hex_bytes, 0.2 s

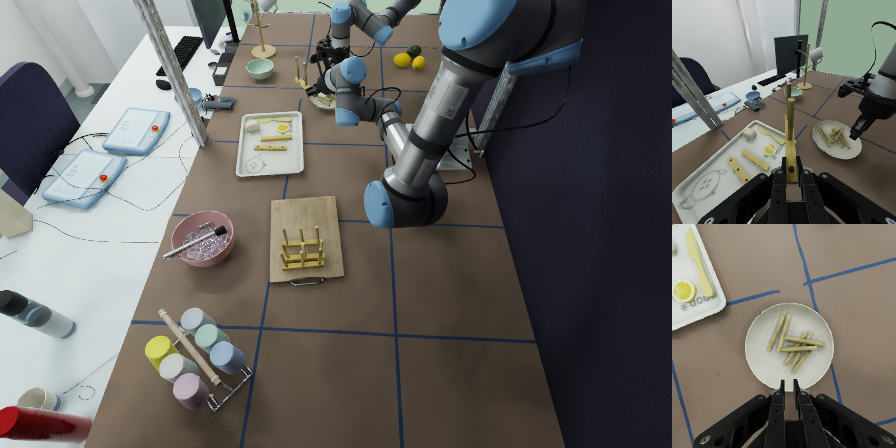R 14 911 1402, 0 100 0, 30 0 95, 16. L -91 768 1138, -46 63 63, 81 1 59, 18. Camera 1015, -1 82 57, 100 1 0

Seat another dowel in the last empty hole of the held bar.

87B81C84E7F07EF589D218048037FE80681A805FF5
